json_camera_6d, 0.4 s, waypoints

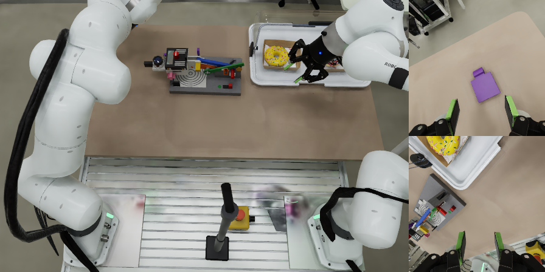R 282 -200 1026, -41 32 85, 60 80 -1, 48. L -373 -374 1261, -67 36 65, 25 -72 65, 70. Camera 1051, 0 -42 -91
{"right": {"position": [0.282, -0.200, 1.026], "rotation": [0.683, -0.509, 0.524, 0.602, 0.799, -0.007], "gripper": 0.048}, "left": {"position": [-0.373, -0.374, 1.261], "rotation": [-0.704, -0.592, -0.393, 0.246, -0.722, 0.647], "gripper": 0.070}}

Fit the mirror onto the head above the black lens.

{"right": {"position": [0.282, -0.201, 1.026], "rotation": [0.683, -0.509, 0.524, 0.601, 0.799, -0.007], "gripper": 0.048}, "left": {"position": [-0.378, -0.370, 1.271], "rotation": [-0.671, -0.260, -0.695, -0.077, -0.907, 0.415], "gripper": 0.070}}
